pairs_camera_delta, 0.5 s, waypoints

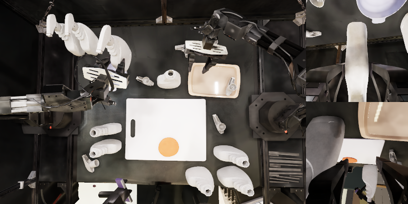R 172 -125 733, -14 59 79, 99 13 8, 47. L -128 -150 672, 25 -64 73, -96 -24 11, 38. Camera 856, -7 -7 -100

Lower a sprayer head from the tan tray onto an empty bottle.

R: position x=-7 y=-32 z=+15 rotation rx=+12.7 ry=+1.4 rz=-4.5 grip=+1 | L: position x=-42 y=-57 z=+30 rotation rx=-0.6 ry=-2.3 rz=-7.4 grip=-38
